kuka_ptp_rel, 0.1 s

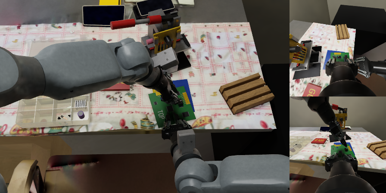R joints -4 46 -73 114 79 13 68, 500 -100 16, 85 5 -53, 5 -100 -2, 16. L joints 136 80 -80 -76 -91 23 22, 537 -125 61, 8 -49 -87, -99 -17 0, 41. Camera 111 13 876, 47 -3 -88, -7 -100 0

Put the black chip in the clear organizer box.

R: PTP_REL {A1 -0.02, A2 0.05, A3 -0.01, A4 0.03, A5 -0.03, A6 0.01, A7 0.08}
R: GRIP(15.8)
L: PTP_REL {A1 0.01, A2 0.00, A3 -0.02, A4 -0.05, A5 -0.02, A6 0.03, A7 -0.06}
L: GRIP(39.9)
